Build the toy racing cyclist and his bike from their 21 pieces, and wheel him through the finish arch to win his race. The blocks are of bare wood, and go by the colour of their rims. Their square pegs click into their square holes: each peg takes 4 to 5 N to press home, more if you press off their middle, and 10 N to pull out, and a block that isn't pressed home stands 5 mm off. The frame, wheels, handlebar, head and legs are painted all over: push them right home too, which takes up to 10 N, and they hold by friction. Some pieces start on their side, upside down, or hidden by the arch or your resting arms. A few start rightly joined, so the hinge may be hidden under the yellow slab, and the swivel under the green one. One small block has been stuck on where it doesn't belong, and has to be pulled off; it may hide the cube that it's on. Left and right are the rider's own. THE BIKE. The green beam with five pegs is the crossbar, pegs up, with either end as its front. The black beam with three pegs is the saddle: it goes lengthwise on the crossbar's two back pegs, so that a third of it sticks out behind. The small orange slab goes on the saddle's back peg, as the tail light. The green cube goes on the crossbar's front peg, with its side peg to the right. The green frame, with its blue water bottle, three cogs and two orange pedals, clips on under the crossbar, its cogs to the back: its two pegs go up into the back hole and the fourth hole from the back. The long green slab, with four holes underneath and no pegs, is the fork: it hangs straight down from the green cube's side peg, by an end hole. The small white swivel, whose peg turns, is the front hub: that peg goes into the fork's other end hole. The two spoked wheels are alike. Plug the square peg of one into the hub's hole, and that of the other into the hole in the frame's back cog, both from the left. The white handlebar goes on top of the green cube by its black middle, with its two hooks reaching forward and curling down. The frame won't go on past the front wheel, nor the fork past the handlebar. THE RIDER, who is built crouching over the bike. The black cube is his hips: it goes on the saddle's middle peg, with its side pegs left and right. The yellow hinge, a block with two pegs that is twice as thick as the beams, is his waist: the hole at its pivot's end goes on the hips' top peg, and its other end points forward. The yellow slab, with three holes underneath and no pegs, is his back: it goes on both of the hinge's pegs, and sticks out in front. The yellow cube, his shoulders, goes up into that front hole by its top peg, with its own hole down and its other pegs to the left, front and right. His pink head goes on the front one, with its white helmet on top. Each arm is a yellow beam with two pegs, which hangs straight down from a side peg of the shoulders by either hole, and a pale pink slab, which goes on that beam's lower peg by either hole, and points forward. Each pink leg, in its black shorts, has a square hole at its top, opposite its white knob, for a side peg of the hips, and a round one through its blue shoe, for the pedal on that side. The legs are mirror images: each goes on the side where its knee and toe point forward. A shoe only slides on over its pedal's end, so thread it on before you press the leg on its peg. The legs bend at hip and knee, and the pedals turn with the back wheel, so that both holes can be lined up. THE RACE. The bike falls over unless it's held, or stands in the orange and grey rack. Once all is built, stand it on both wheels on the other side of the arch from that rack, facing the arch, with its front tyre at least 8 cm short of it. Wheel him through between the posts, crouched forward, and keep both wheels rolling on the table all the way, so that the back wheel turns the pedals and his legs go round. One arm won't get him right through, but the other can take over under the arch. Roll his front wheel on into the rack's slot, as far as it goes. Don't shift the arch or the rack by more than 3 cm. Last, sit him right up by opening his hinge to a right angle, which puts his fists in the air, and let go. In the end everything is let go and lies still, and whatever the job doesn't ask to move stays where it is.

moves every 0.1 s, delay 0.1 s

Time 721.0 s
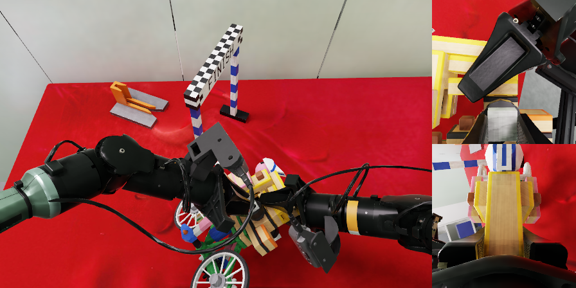C558 R517634298422555530547583471031 L509619294575565496531459414019

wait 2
R498495502500500502490 L499504497499501501490
R497491503500500503490 L499507494498502502490
R494486504500500505490 L499510491497503503490
R492480505501500508490 L499514487496504504490
R489473507502500510490 L498518484495505505490
R487467509502500512490 L497521480494506506490
R486463510502501513490 L496523478493506506490
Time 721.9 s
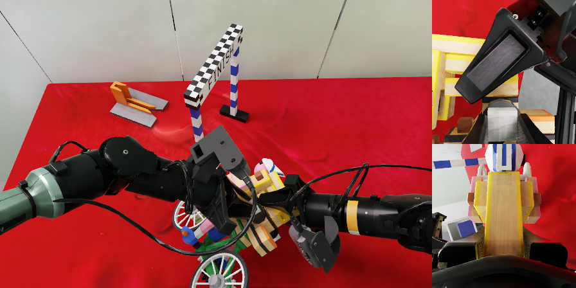C558 R517633298421554530546584470031 L510620293575566495530458414019

R485458511503501515490 L495526475493507507490
R484454512504501516490 L494529472492509508490
R483450512504500518490 L493532469491510509490
R483449512504500518490 L494531469491509509490
R483449512504500518490 L494530469490509508490
R483449512503501518490 L494529470491508508490
R483449513502501519490 L494529471492508508490
R483450513502501518490 L494529472492509508490
R484451513502502518490 L494529473493509508490
R483451512503501518490 L494529472492509508490
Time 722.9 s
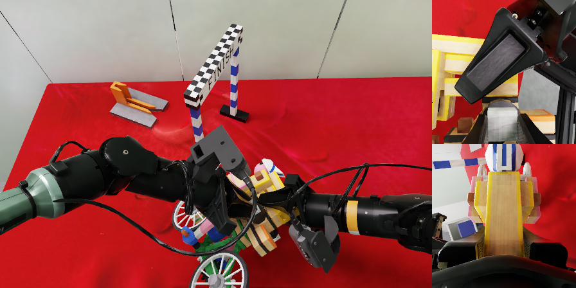C558 R517633298421554529546583470031 L510620293575566494530458414019

R483450512504501518490 L494530471492509508490
R483450512504501518490 L494529471492509508490
R483450512504501518490 L494529471492509508490
R483450512504501518490 L494529471492509508490
R483450512503501518490 L494529471492509508490
R483450512503501518490 L494529471492509508490
R483450512503501518490 L494529471492509508490
R483450512503501518490 L494529471492509508490
R483450512503501518490 L494529471492509508490
R485457510504500515490 L494526478493507507490
R486463508504499513490 L494524484495505507490
R488471506504499510490 L495520488496503506490
R490478504503498507490 L495516492497502505490
R492484502503498505490 L495512496498501504490
R494490500503498503490 L496508500499500503490
R495493500503498501490 L496506502499499502490
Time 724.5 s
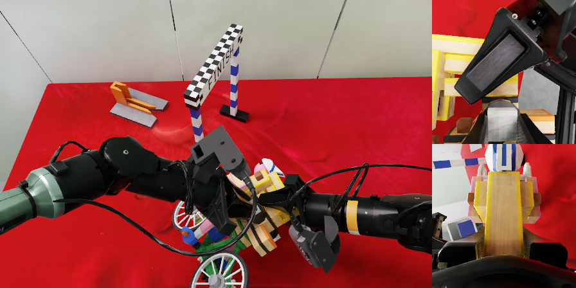C558 R517633298421554530546583470031 L510620293575566494530458414019

R496496498502497500490 L496504504500499502490
R496495499502498501490 L496504504
R496495499502498501490 L497504503
R496495499502498501490 L497504502
R496495499502498501490 L497504502
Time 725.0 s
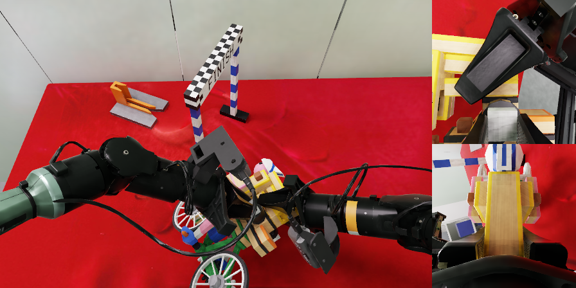C558 R517634298422555530547583471031 L510621293575566494530458414019

R496494499502498501490 L497504503
R497494499502498502490 L497503503
R497494499502498502490 L497503503
R496494499502498502490 L497504503
R496494499501498502490 L497503503
R497494499 L497503503
